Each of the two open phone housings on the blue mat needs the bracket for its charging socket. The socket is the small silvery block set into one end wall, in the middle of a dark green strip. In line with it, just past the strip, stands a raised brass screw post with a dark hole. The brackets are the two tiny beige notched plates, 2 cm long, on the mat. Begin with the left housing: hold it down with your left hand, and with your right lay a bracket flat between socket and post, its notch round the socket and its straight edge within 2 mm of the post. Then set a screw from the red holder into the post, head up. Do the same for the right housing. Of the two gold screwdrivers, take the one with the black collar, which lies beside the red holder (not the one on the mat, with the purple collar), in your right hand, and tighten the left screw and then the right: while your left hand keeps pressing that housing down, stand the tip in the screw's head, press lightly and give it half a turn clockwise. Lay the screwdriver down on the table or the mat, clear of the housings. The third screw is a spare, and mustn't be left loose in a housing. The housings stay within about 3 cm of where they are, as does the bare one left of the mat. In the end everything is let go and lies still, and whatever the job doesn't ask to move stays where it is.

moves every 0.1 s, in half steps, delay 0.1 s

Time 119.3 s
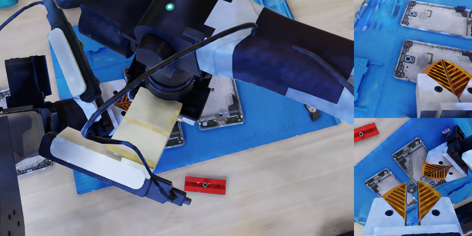C571 R496664312493600504406492534015 L487691326579548538542503409000

R500512500 L497520489489496503500
R500510500 L497520489489496503500
R500508500 L497520489489496503500
R500506500 L497520489489496503500
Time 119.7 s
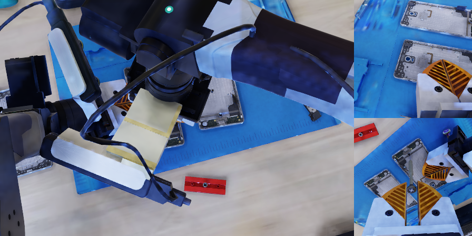C571 R496665313493600504406492534015 L487691326579548538542503409000

R502506499 L497520487489496503500
R502506499 L497520487489496503500
R502506499 L497520487489496503500
R502506499 L497520487487496503500
L497520487487496503500
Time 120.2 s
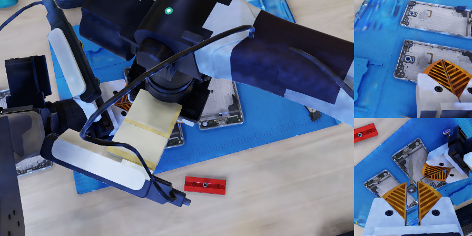C571 R496665313493600504406492534015 L487691326579548538542503409000

L497520489489496503500
L497520489489496503500
R501488498 L497520489489496503500
R501478498 L497520489489496503500
R502462499 L497520489489496503500
R504446501 L497520489489496503500
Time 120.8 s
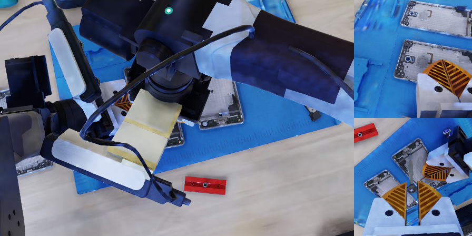C571 R496664313493600504406492534015 L487691326579548538542503409000

R508452502 L497520489489496503500
R512464501 L497520489489496503500
R516482500 L497520489489496503500
R514484502 L497520489489496503500
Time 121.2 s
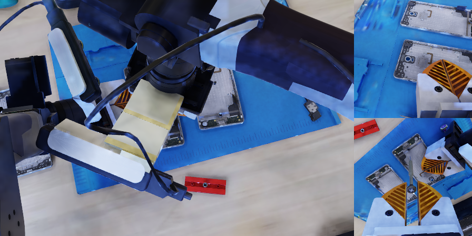C571 R497660313494600504407493535015 L487691326579548538542503409000

R508484502499500502500 L497520489489496503500
R506486500 L497520487487496503500
R502488494 L497520487487496503500
R501490490 L497520489489496503500
